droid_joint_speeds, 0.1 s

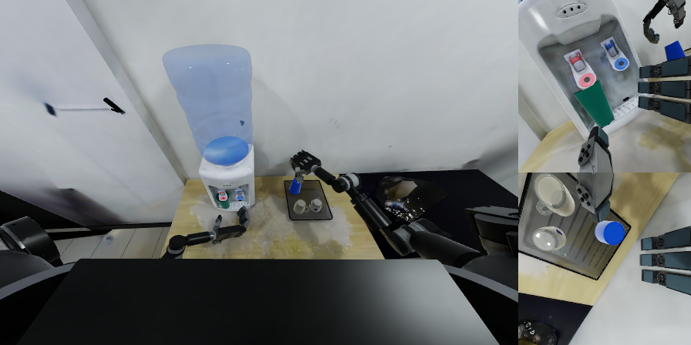R joints 121 -54 -111 -72 32 23 -21, 634 -263 187, -8 -33 -94, -97 22 1, 88, tips -109 -51 140, -141 -151 138, -115 -170 137, -90 -189 129. L joints -61 -83 -102 88 -79 -51 22, 421 185 73, 94 34 1, 34 -93 17, 90, tips -110 51 140, -140 151 137, -116 172 136, -90 190 128. Torso joints 105. Base. Camera 40 1 891, 66 0 -75, 0 -100 1

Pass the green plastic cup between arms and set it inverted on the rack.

[0.00, 0.00, 0.00, 0.00, 0.00, 0.00, 0.00, 0.23, 0.000, 0.000, 0.000, 0.000, 0.000, 0.000, 0.000, 0.000, 0.000, 0.000, 0.000, 0.000, -0.13, 0.08, -0.05, -0.10, -0.03, -0.07, -0.04, 0.23, 0.000, 0.000, 0.000, 0.000, 0.000, 0.000, 0.000, 0.000, 0.000, 0.000, 0.000, 0.000, 0.000, 0.000, 0.000, 0.00]
